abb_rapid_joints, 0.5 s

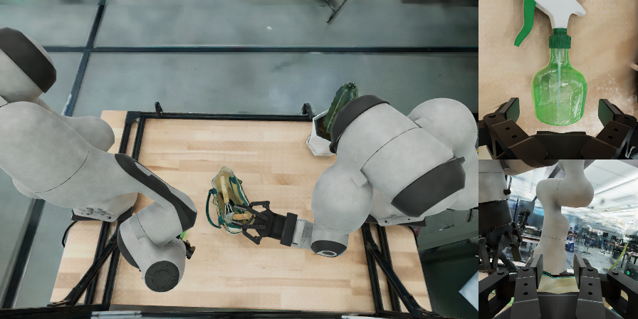R joints 20 37 14 -153 -138 69 123, -94 23 176, 22 96 16, 95 -25 21, 35. L joints -44 -2 2 -159 16 133 18, -149 228 99, 40 17 -90, 36 87 33, 85. Camera -309 16 1024, 43 1 -90, 2 -100 0
T_ROB_R: MoveAbsJ [20.3,36.9,13.6,-153.2,-138.3,68.5,122.9], vmax, fine, tool0;
T_ROB_R: g_MoveTo 34.6;
T_ROB_L: MoveAbsJ [-43.6,-2.0,1.8,-159.4,15.7,133.0,17.6], vmax, fine, tool0;
T_ROB_L: g_MoveTo 84.9;

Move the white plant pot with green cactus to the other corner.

T_ROB_R: MoveAbsJ [19.1,22.6,19.3,-158.1,-124.5,75.9,121.3], vmax, fine, tool0;
T_ROB_R: g_MoveTo 78.2;
T_ROB_L: MoveAbsJ [-43.6,-2.1,1.8,-159.4,15.7,133.0,17.6], vmax, fine, tool0;
T_ROB_L: g_MoveTo 85.0;
